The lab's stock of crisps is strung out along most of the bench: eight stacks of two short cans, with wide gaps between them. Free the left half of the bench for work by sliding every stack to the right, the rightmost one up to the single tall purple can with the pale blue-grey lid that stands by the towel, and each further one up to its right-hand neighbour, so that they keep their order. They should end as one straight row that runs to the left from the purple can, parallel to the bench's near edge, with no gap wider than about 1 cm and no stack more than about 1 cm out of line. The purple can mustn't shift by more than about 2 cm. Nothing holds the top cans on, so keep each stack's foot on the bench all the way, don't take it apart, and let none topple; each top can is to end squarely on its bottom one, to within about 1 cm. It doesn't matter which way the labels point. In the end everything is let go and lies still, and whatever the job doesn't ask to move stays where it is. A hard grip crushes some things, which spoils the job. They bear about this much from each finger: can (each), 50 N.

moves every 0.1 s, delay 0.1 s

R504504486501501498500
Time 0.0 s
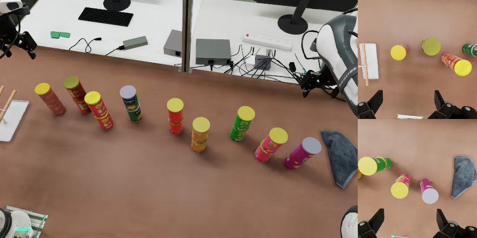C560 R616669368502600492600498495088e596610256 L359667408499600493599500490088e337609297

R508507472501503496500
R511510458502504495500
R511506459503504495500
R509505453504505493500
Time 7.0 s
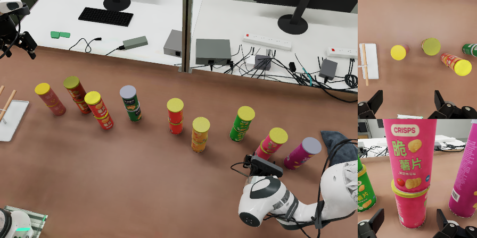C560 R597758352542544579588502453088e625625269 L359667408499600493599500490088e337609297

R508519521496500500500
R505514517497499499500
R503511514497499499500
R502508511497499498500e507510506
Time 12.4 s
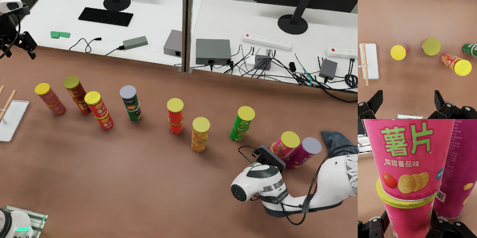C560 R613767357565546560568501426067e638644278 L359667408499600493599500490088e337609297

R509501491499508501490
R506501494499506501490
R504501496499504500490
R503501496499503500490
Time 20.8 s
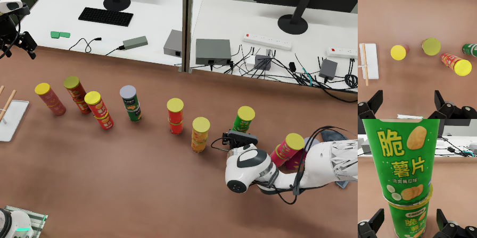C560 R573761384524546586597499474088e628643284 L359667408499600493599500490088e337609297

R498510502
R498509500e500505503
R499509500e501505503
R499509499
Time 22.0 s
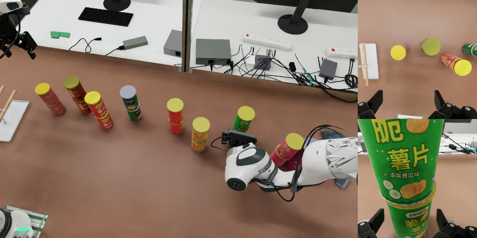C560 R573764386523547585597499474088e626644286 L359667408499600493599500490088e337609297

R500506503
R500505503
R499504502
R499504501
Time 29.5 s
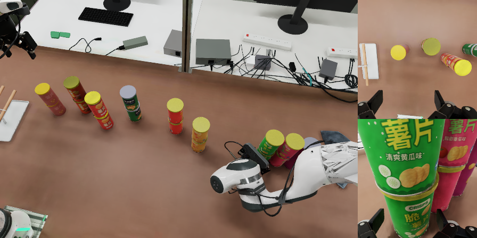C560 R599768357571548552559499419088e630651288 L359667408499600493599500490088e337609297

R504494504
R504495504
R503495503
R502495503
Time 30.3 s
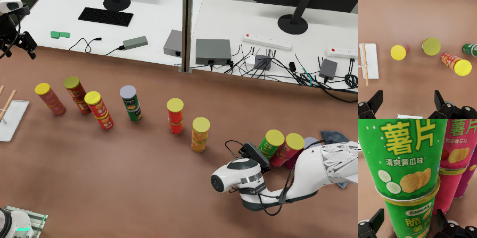C560 R600768358571548552559500419088e630651288 L359667408499600493599500490088e337609297

R464484482500498499500
R449481474500496499500e481499510
R442483473500490499500e481496509
R443487475500484499500
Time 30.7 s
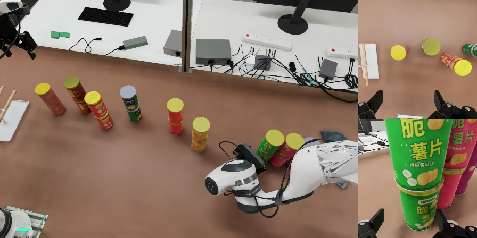C560 R590763356569547556563501422088e627650289 L359667408499600493599500490088e337609297

R452494478499481500500
R460495484499478499500
R464494490500476499500
R465493492500475499500e504485488
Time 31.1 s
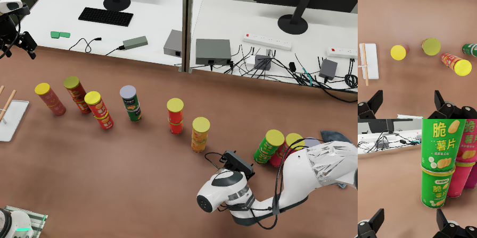C560 R574761351556547568576501435088e624648290 L359667408499600493599500490088e337609297

R466492493500475499500e505483486
R466493493500475499500
R464494493500475499500
R461493494500474499500
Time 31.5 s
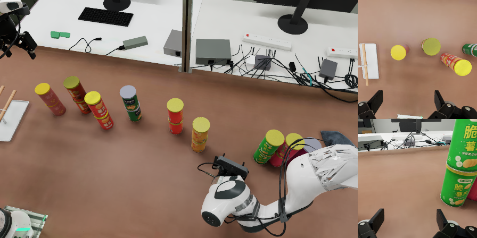C560 R562760350538547580590501457088e625646288 L359667408499600493599500490088e337609297

R453493496500475499500
R447494497500477499500
R440494500501484500500
R432495502501490500500e460504521
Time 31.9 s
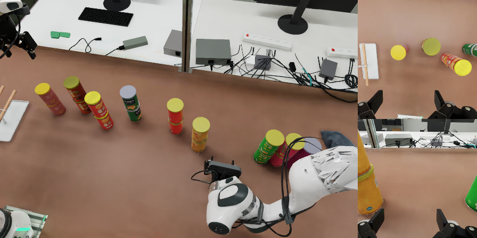C560 R548759349517548586598500480088e623643287 L359667408499600493599500490088e337609297

R431496506501495500500e454510526
R435499508
R450503508
R464508506498503500500
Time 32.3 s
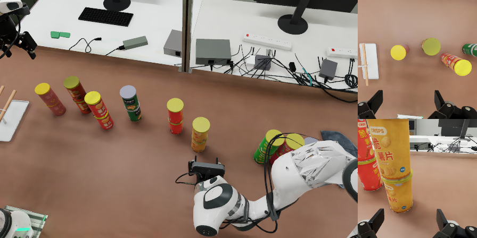C560 R529755350509545589599500490088e613643292 L359667408499600493599500490088e337609297

R482512503496503500500
R494515501495504500500
R501515499495504500500
R502513498495504500500
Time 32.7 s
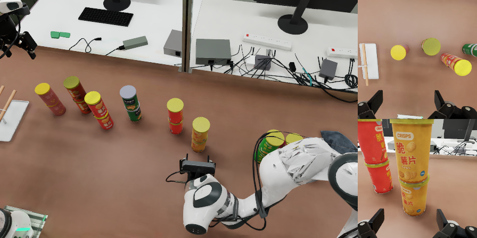C560 R522755352509544590600500490088e607645294 L359667408499600493599500490088e337609297

R501512498496504500500
R500511498496504501500
R499509498497503501500
R498507498498502500500
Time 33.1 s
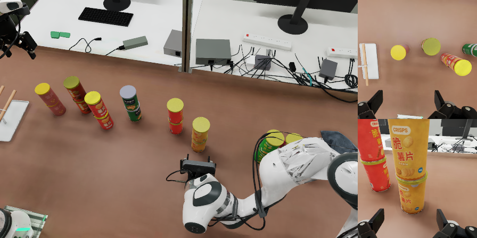C560 R523756352510546588599500488088e608647295 L359667408499600493599500490088e337609297

R498504499
R498501499
R499498500
R500497500
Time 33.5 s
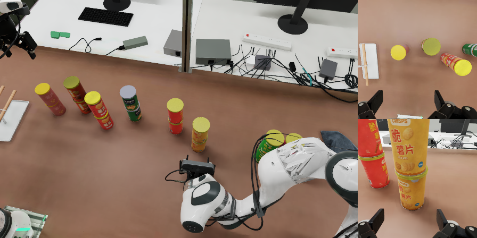C560 R522759352512548587599500487088e608650297 L359667408499600493599500490088e337609297

R501497501
R501497501
R501497501
R501497501
R501497501
R501497501
R502498515
R504500530
R504501535
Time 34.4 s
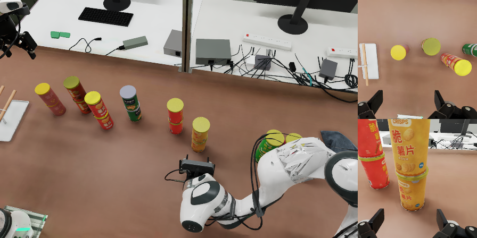C560 R523758353512547587599500486088e608650297 L359667408499600493599500490088e337609297

R503507538
R501510535
R500513530500497501500
R498514525500497501500
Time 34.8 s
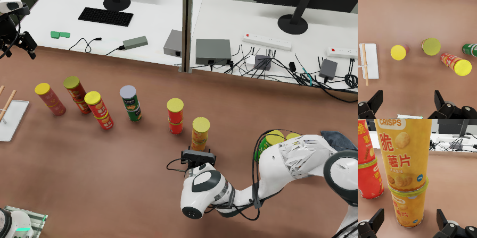C560 R525759363514547587599499484088e608650297 L359667408499600493599500490088e337609297

R496512518500497502500
R494512512500497502500
R494512509500497502500
R494513506500497502500e499510505
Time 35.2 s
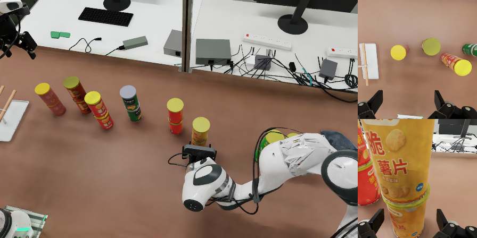C560 R526760369514546587599499485088e608651298 L359667408499600493599500490088e337609297

R494513505499497502500e499509504
R494512503499497502500
R494509502
R495508501
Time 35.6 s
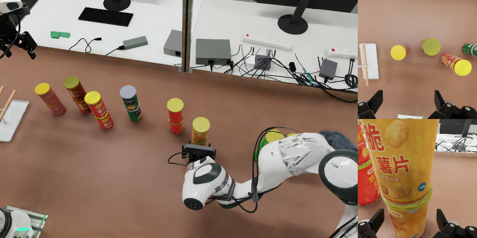C560 R525762370514547587599499485088e607651298 L359667408499600493599500490088e337609297

R496508501
R496510503
R498510505
R498509504
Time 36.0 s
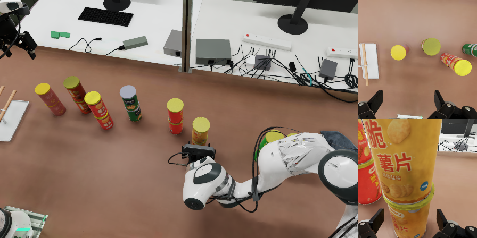C560 R525762371512547588599499487088e607652298 L359667408499600493599500490088e337609297

R497507502
R496506500
R496506499
R497508501
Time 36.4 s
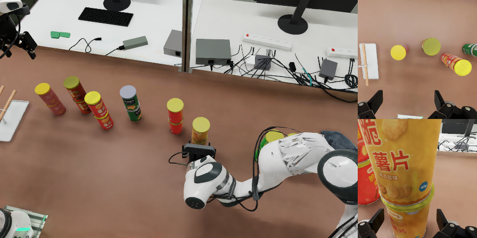C560 R525763371512547588599499487088e607652298 L359667408499600493599500490088e337609297

R498509503
R499508503
R499505503
R499503501
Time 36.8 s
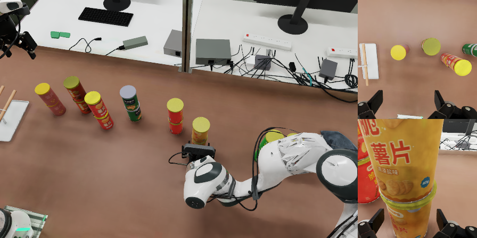C560 R525765372511547588599500488088e607654299 L359667408499600493599500490088e337609297

hold
R499503502
R499504504
R500504503
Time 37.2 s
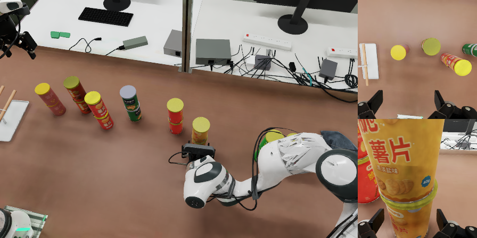C560 R525765372511547588599500488088e607654299 L359667408499600493599500490088e337609297

R500503502e496501501
R499502501e496500501
hold
hold
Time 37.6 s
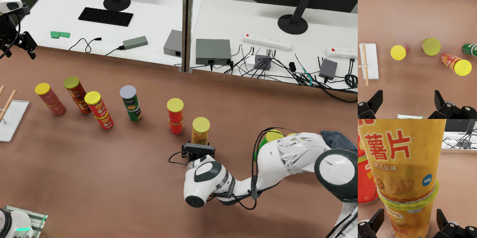C560 R525766373511547587599500488088e607655299 L359667408499600493599500490088e337609297

hold
hold
hold
hold
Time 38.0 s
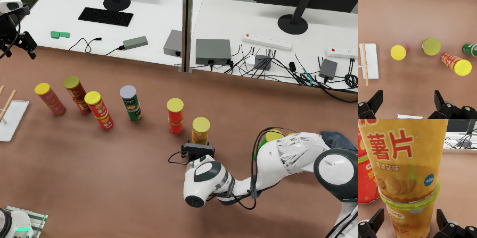C560 R524766373511547587599500488088e607655300 L359667408499600493599500490088e337609297

hold
hold
R500499500500500500460
R500499500500500499460
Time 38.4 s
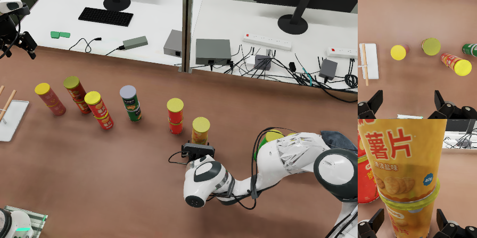C560 R524766373511547587599501487088e607655300 L359667408499600493599500490088e337609297

R500499500500500499460
R500499500500500499460
R508497499500503499460
R517495497500506499460
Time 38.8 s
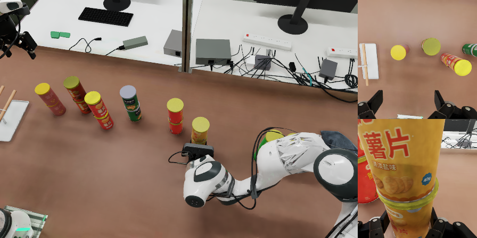C560 R524766373511547587599501488067e607655300 L359667408499600493599500490088e337609297

R533493494500513499460
R547491491500518499490
R556490487500522499490
R560489484500522499490
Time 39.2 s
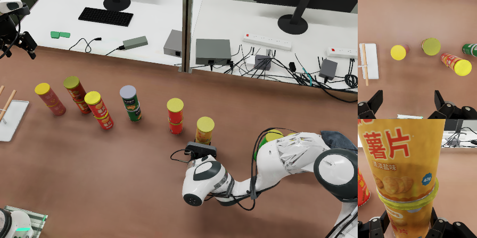C560 R531766373521547586597501476067e607655299 L359667408499600493599500490088e337609297

R560489483500522499490e509484490
R560489482501522499490e509484490
R559489482501522499490
R557488482501522499490
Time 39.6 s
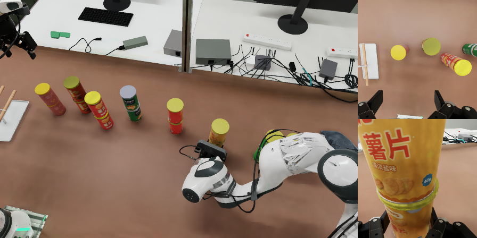C560 R547766370540548578589501454067e608653299 L359667408499600493599500490088e337609297

R556489482500521499490
R554490482500521499490
R554493483500522499490
R552495483500522499490
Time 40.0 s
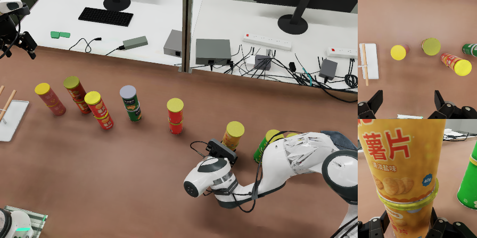C560 R562766367556548568577501436067e610653298 L359667408499600493599500490088e337609297

R543496486500519499490
R535497489499516499490
R525498491499511499490
R519500492499509499490
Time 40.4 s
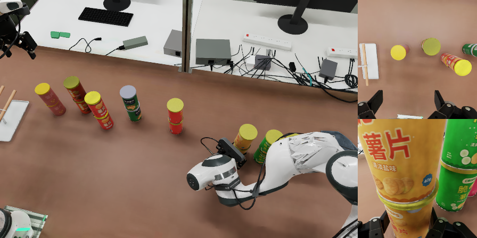C560 R574766364567547557564501423067e613653297 L359667408499600493599500490088e337609297

R514500492499506499490e514512501
R512500492498505499490e516513500
R509501492498504500490
R506501493498503501490
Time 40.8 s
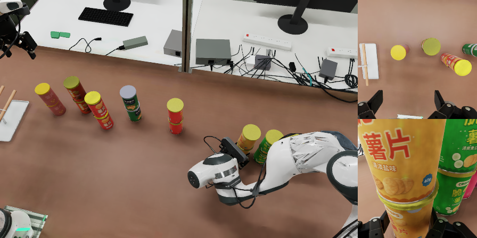C560 R577765364570546555561501421067e613653297 L359667408499600493599500490088e337609297

R504500494498502501490
R503499495
R505501494
R508503494
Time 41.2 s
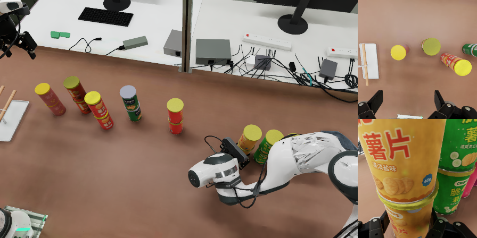C560 R578766363571546554560501420067e614654297 L359667408499600493599500490088e337609297

R507504494
R506503495
R504501495
R503501495
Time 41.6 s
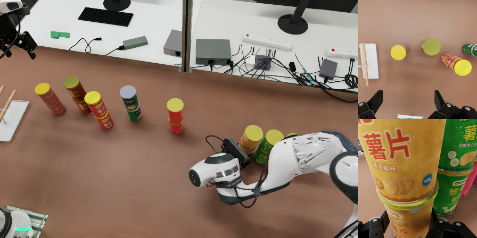C560 R579766363571547552559501419067e616655297 L359667408499600493599500490088e337609297

R505500495
R507499495
R506499496e514507498
R504499497e511507499
R502499498
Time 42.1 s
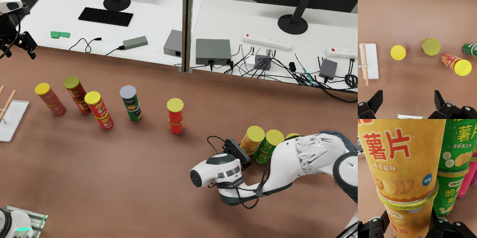C560 R581766362571547552558501419067e618655297 L359667408499600493599500490088e337609297

hold
R501500499
R504501499
R504501499
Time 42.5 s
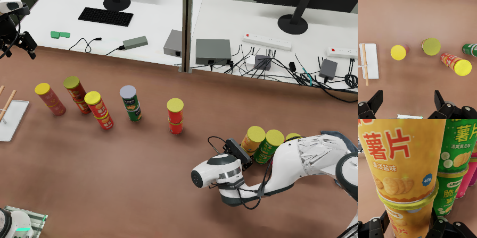C560 R581766362571547552559501419067e619657296 L359667408499600493599500490088e337609297

R504501499
R503501499
R502501499
hold
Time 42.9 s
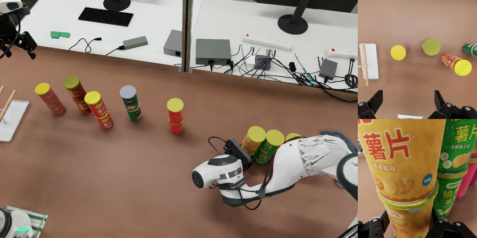C560 R582766362571547552559501419067e620657296 L359667408499600493599500490088e337609297

hold
hold
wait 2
R500501499500501500522
R500501500500501500522
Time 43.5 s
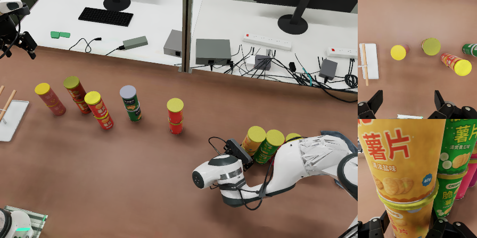C560 R582766361571547552559500419067e620657296 L359667408499600493599500490088e337609297

R500501500500501500522
R500501500500500500516
hold
hold
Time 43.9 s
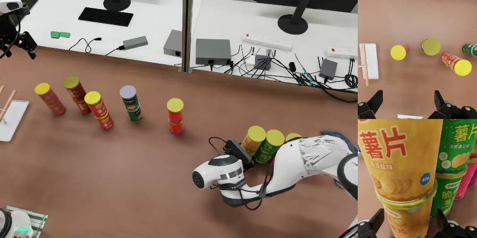C560 R582767361571547552559500419088e620657296 L359667408499600493599500490088e337609297

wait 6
R489495496
R479491491
R462486489500494500500
R450483487500489499500
R452485489499483499500
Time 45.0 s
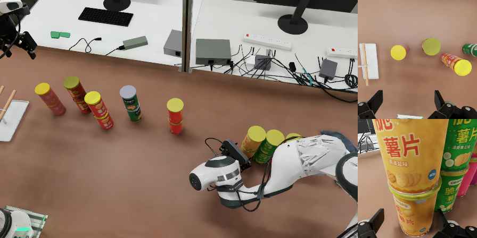C560 R576765361568547555562501422088e619657297 L359667408499600493599500490088e337609297

R459487492499478498500e496486495
R468488498500475498500e505481489
R474490501500473499500
R477489503500472499500
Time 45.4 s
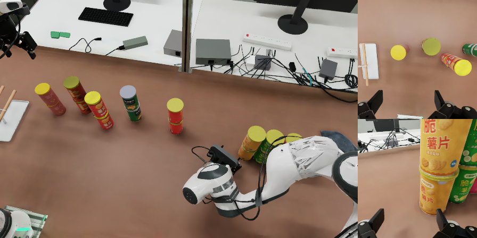C560 R561763359555548568578501437088e617656297 L359667408499600493599500490088e337609297

R479487503501472499500
R478486504501472498500
R477486503502472497500
R471487505502472497500
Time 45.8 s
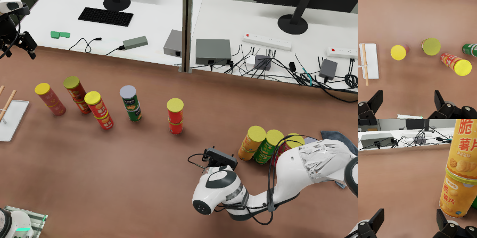C560 R551762360533549581592502461088e622652293 L359667408499600493599500490088e337609297

R465488507502472497500
R453489512501478497500
R443489516501485497500e464488508
R432490523502492498500e450498518
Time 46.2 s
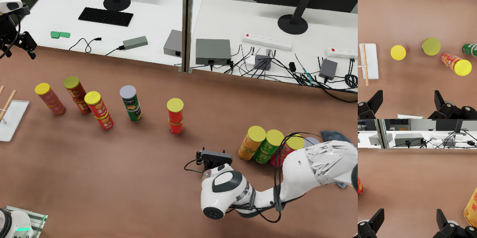C560 R539760362512549587599502486088e621649292 L359667408499600493599500490088e337609297

R422490528502495498500
R419495529
R420500528
R431505526498503499500
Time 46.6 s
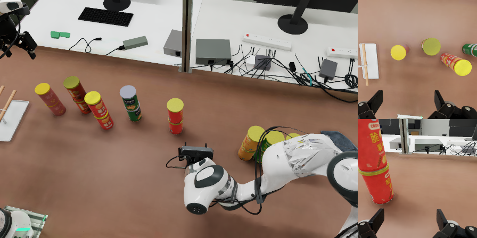C560 R517756368505545589600501494088e608650297 L359667408499600493599500490088e337609297

R442510523497504499500
R458513518496504499500
R469513515496504499500
R484511510496503499500
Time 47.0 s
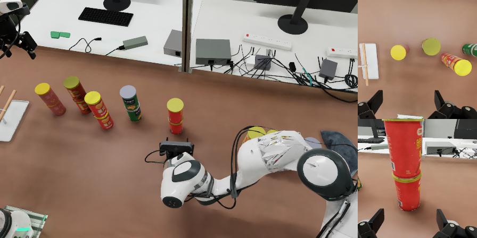C560 R498755373505544589600501495088e595657302 L359667408499600493599500490088e337609297

R494508507497503499500
R500505505497503499500
R501503504498503499500
R501502503498503499500
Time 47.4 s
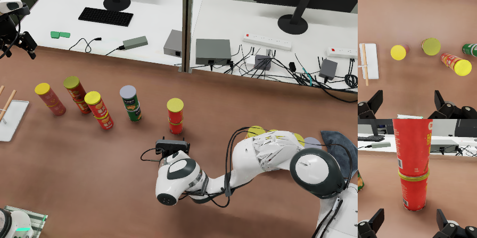C560 R495757375505545589600501494088e592660303 L359667408499600493599500490088e337609297

R501503502498503499500
R499502502
R498501501
hold
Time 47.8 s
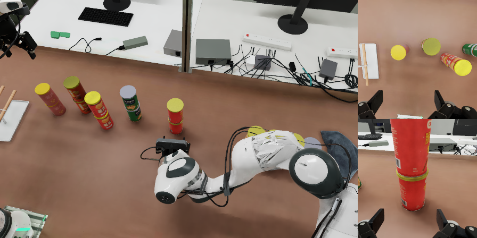C560 R496757375507547588600500492088e592660303 L359667408499600493599500490088e337609297

hold
hold
R502501500
hold
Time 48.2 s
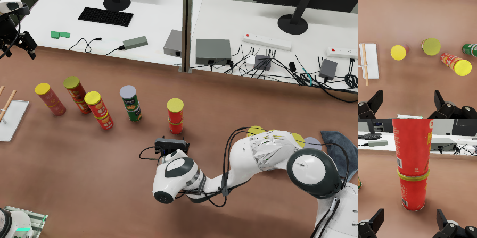C560 R495758375508547588600499491088e590660303 L359667408499600493599500490088e337609297

hold
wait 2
R502501515
R503503530
R503504536
